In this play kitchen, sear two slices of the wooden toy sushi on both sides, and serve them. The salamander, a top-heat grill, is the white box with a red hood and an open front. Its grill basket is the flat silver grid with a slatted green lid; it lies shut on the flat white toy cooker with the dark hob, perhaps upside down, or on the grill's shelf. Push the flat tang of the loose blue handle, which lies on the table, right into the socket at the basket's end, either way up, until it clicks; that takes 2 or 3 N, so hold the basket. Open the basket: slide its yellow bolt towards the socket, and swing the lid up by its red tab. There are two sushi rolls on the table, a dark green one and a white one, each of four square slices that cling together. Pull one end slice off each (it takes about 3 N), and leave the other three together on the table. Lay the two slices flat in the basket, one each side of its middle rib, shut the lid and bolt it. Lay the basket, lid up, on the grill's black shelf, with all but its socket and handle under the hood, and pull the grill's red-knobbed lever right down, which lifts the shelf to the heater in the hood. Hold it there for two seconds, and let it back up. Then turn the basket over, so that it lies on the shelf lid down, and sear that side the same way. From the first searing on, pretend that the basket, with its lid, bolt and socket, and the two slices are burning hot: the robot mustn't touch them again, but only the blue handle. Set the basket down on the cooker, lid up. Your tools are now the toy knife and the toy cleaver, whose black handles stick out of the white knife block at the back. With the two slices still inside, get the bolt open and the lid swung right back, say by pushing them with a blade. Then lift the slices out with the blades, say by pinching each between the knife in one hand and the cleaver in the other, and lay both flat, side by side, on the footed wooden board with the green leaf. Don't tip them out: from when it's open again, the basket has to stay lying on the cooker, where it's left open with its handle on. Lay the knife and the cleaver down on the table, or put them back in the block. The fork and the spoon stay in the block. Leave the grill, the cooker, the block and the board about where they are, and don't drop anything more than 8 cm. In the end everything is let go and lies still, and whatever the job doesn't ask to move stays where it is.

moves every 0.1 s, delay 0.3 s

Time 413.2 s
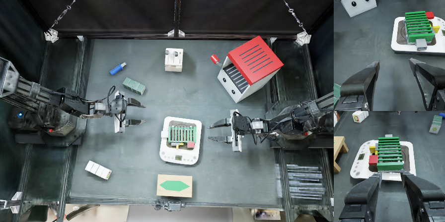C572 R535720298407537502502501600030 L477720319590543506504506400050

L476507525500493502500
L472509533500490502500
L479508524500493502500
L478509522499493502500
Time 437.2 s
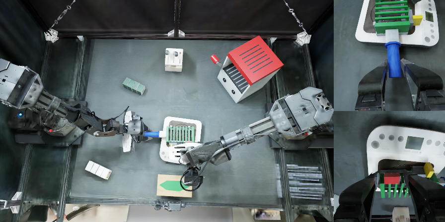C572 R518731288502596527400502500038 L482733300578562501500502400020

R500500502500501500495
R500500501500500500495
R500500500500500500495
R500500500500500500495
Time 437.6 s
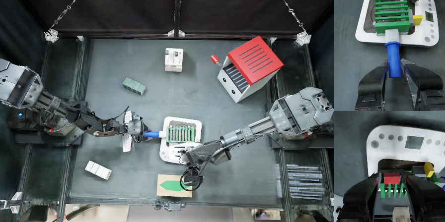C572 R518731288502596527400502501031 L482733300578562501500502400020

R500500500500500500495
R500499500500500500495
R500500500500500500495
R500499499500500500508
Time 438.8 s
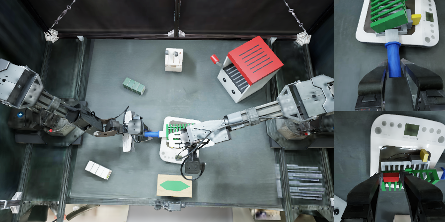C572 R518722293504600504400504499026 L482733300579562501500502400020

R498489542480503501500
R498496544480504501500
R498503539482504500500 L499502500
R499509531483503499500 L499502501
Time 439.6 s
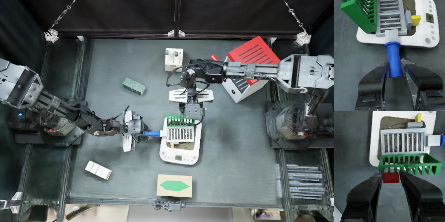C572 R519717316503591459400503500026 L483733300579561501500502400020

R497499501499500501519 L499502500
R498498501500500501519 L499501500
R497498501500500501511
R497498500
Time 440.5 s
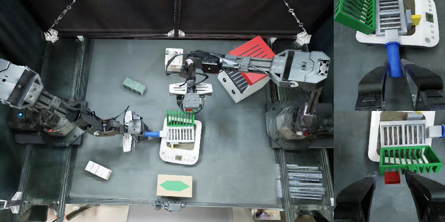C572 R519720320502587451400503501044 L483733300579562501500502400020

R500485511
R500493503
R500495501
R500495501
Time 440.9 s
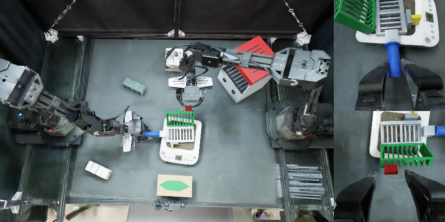C572 R518713324502587450400503500044 L483733300579562501500502400020

R500496500
R499495500
R499497500
hold
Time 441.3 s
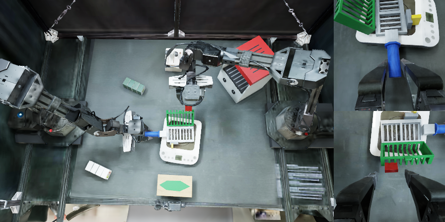C572 R518713325503587451400503501044 L483733300579562501500502400020

hold
hold
hold
hold
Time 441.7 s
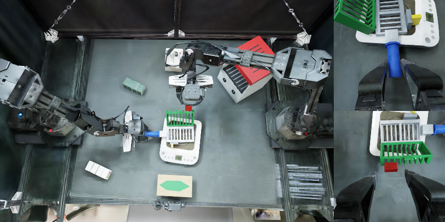C572 R518712325502587451400503501044 L483733300579562501500502400020

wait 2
R498492495504510505500 L499500500500500500525
R496485490508521510500 L500500500500500500525
R496482485509527513500 L500500500500500500520
R498484482508528514500 L501498499
R498488481505528515506 L500488500
R497490482503528516506 L498478499
R497492482499528516505 L496471499
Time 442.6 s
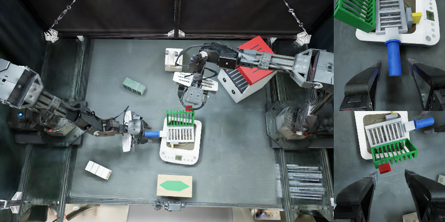C572 R516705322479590462404489527044 L482734300578562501500502400043

R497494483497527517500 L497469498
R497496483494526518500 L485480484488504506500
R497497482492526519500 L475490471478508512500
R497500481489524518505 L468498465473511517506
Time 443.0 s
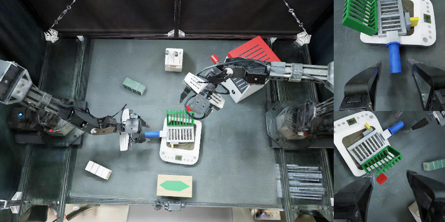C572 R514698316449583477425469558051 L480728301578563502499505400043

R497502481487523519505 L465501466473511520506
R497506481484522518505 L464503468475510523507
R496508481483520519500 L464503469477510524500
R497512480481518518500 L468501471480508526505
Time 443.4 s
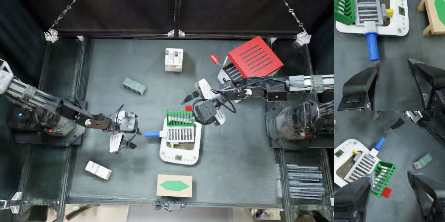C572 R512694310425565489456463582054 L471725290566571477489479403047

R497515480479517518500 L472500472482507529500
R497520479478514518506 L475500475491509530500
R497526479479512517506 L477500478499512530500
R499522486488506510500 L479500481509516527500
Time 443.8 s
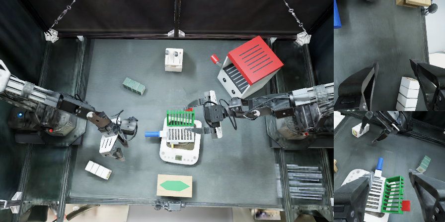C572 R510692303409541498488479597058 L457727279538578451491450414054

R502517493497502503500 L480501481515520523500
R503515499 L482501483520522518505
R503516501502500497500 L484500485523523514505
R503516500502499497500 L486499487526523508505
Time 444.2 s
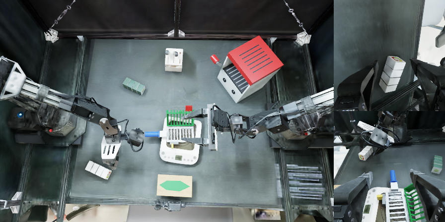C572 R508695296402522502502502600062 L448727272500586449499449414055

R503516500502499497500 L488499487527523505500
R502512499 L488499488527523501500
R501507501 L490499489527523498500
R501503500 L496498492517515498500
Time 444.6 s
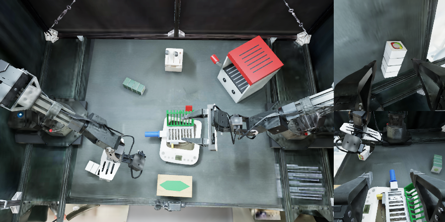C572 R509696296403522502503502600062 L441728267475595479481474405060

L501497496507507498500
L505497500
L505497499
L504497499
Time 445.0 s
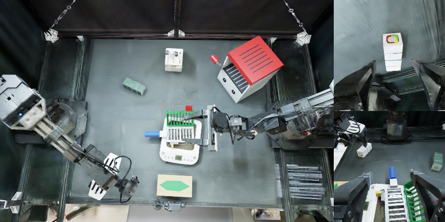C572 R509699297403524502503501600062 L436729264473596512457499409061

L504497499
L504498499
L503499500
L502499500
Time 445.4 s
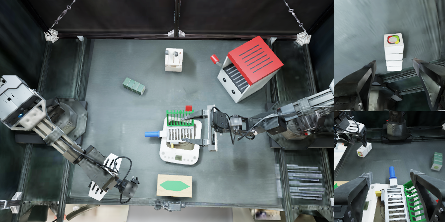C572 R509699297403524502503501600062 L437728264474596513457500410061

hold
hold
hold
L493507502498500494500
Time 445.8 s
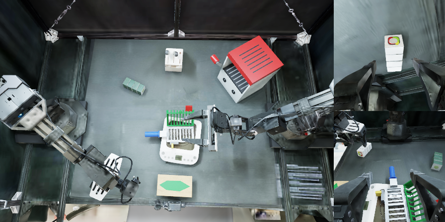C572 R509699296403524502502501600062 L438728263475596512458500409061

L486513504495501488500
L481516504492502484500
L478517504492503483500
L482520504494502487500
L486522503496502491500
L491524503498502495500
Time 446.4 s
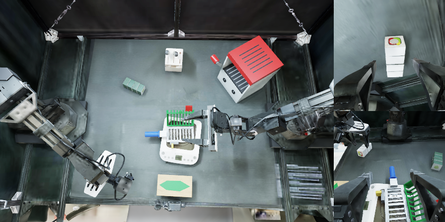C572 R509699296403524502502501600062 L435732265489599506459501409061

L494525503
L495518502501502500460
L494511503501501501460
L494506503501501501460
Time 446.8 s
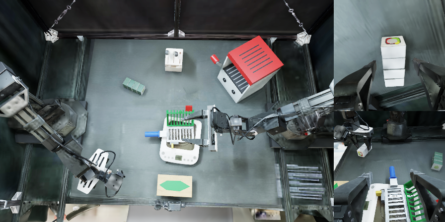C572 R509699296403524502502501600062 L432739265500600500458500409061

L494505503501501501464
L494505503501501501464
L494505503501501501464
L494490503
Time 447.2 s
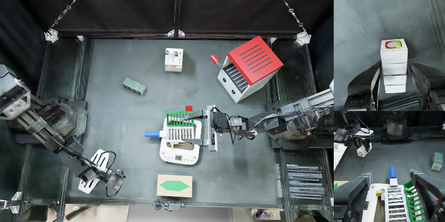C572 R509699296403524502502501600062 L432741265501600500458500409037

L494475503
L504471506491496498490
L515474507480490494490
L524478513475486489490
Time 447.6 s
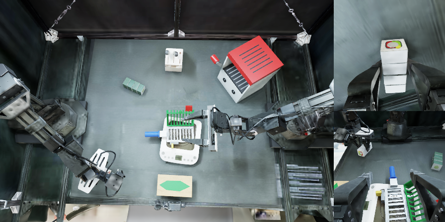C572 R509699296403524502502501600062 L431739266500600501458501409037

L525481516475485486490
L526480516477487481490
L527480517479487478490
L530479518484488475490
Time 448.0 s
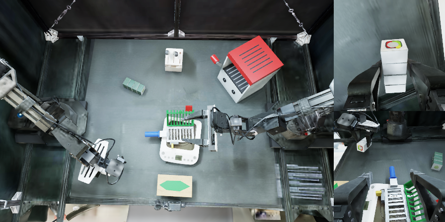C572 R509699296403524502502501600062 L437729268510597479468483407037

L533479520489489472490
L537478523494489470490
L540478525498488470490
L544477528501487471490
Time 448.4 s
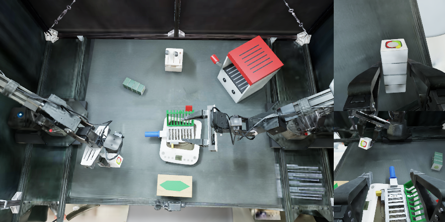C572 R509699296403524502502501600062 L448721274541582460474469409037

L546476529503486471490
L549477531507486472490
L549480533510485473490
L547486531513484478490
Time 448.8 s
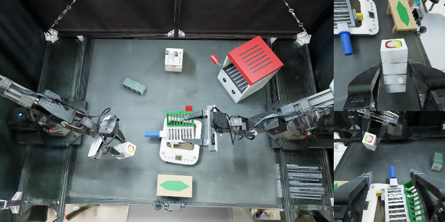C572 R509699296403524502502501600062 L463711282573559466477474406037

L546489527514484481490
L543499519511488487490
L541506511509492491490
L538516505505496496490
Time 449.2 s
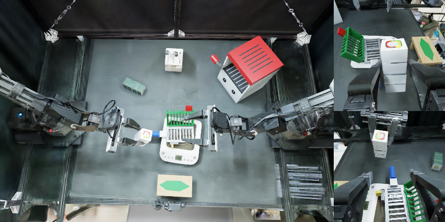C572 R509699296403524502502501600062 L480704293592536486488491401037

L538521503503498498490
L524515501
L511506500
L503501498
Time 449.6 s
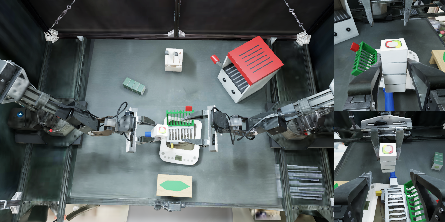C572 R509699296403524502502501600062 L494707296596528497497500400037

hold
hold
hold
hold
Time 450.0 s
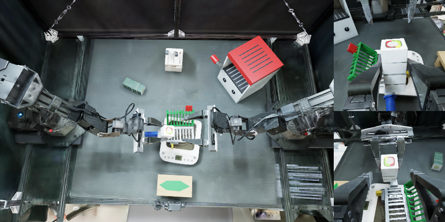C572 R509699296403524502502501600062 L498710297596528498498501400037

hold
hold
R494505500
R487509500
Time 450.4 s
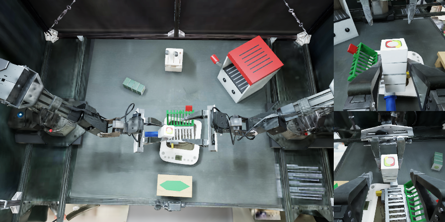C572 R509699296403524502502501600062 L498710297596527498498502400037

R482509500
R479505501
R478502502
R477501503
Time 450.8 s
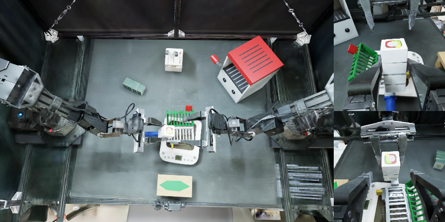C572 R507702296403525502502500600062 L498710297596527498498502400037

R477500503
R477500502
R484498502500501502460
R490497501500501502460
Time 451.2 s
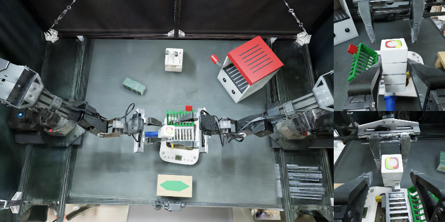C572 R501704296403525501502500600062 L498710297596527498498502400037

R495495502500501502460
R495494501500500502465
R495494501500500502465
R495494501500500502465
